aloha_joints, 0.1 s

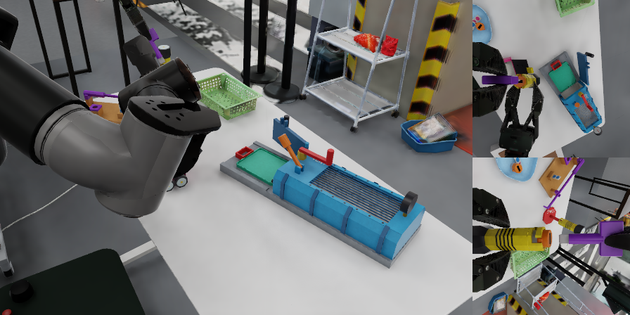R joints -64 -58 86 -132 -37 24 -5, 419 37 225, 47 77 -43, 85 -26 46, 34. L joints -85 72 -67 -122 161 51 55, 381 122 347, 28 -50 -82, -34 -85 40, 13. Camera 63 -853 722, 40 70 -59, 87 -50 0
[-1.477, 1.251, -1.167, -2.133, 2.813, 0.885, 0.956, 0.14, -1.110, -1.009, 1.505, -2.299, -0.648, 0.414, -0.094, 0.37]

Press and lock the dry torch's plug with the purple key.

[-1.466, 1.231, -1.168, -2.133, 2.776, 0.891, 0.935, 0.00, -1.110, -1.009, 1.505, -2.299, -0.648, 0.414, -0.094, 0.00]
